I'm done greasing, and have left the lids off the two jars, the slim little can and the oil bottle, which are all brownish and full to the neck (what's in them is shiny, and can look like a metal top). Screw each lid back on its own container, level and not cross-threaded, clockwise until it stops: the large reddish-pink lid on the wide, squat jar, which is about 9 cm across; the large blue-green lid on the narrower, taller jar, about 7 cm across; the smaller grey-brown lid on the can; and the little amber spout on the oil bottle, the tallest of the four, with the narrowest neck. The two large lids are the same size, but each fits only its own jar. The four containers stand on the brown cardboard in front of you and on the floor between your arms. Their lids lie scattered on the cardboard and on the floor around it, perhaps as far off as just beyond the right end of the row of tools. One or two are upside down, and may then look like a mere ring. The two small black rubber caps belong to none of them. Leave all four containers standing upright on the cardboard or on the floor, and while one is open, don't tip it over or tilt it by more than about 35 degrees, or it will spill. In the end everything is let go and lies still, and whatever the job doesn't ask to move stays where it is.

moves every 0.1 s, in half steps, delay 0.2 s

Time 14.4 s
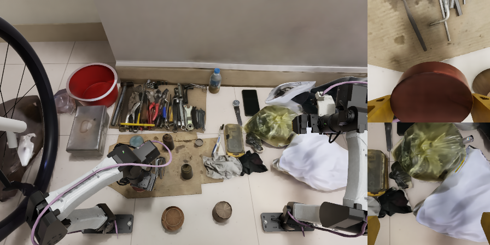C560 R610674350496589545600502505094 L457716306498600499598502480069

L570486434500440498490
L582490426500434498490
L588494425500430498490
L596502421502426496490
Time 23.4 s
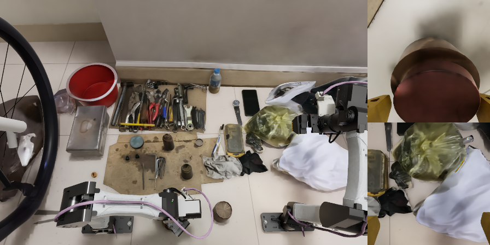C560 R610674350496589545600502505094 L487732278498600500575502433077

L504494500502500498494
L502496500502502498494
L502498500502502498494
L502498502502502498495
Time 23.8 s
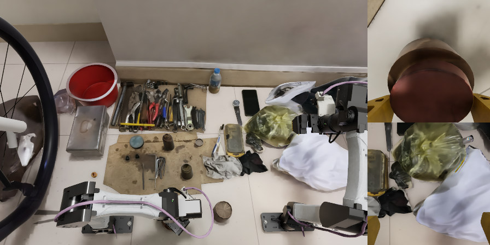C560 R610674350496589545600502505094 L487731278499600500576501435070

L502498502502502498495
L498502502500502502507
L494508502
L492510502500508504500
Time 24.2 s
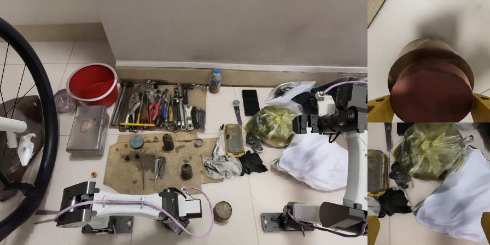C560 R610674350496589545600502505094 L487731278498600500576501435069

L490514499500514506500
L490514499500554506500
L488514499500594506500
L488514501498626506500
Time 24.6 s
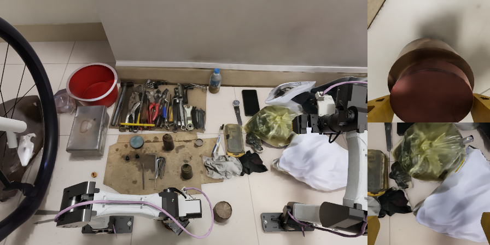C560 R610674350496589545600502505094 L487731278498600500574501432069

L488514501498642506500
L488514501498608506500
L488514499498568506500
L494506500500538502500
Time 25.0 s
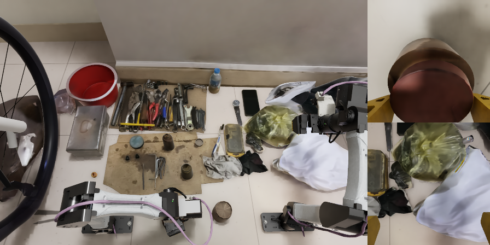C560 R610674350496589545600502505094 L487731279499600501536501407069

L500496498500522500500
L500498498500514500515
L500498500500508500515
L500498500498506500510
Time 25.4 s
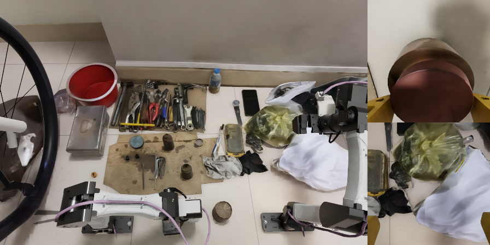C560 R610674350496589545600502505094 L488731279499600501510501401069

hold
hold
hold
hold
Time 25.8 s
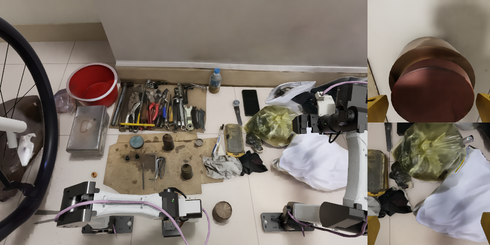C560 R610674350496589545600502505094 L487731279499600501508502400084

hold
hold
hold
L500484498
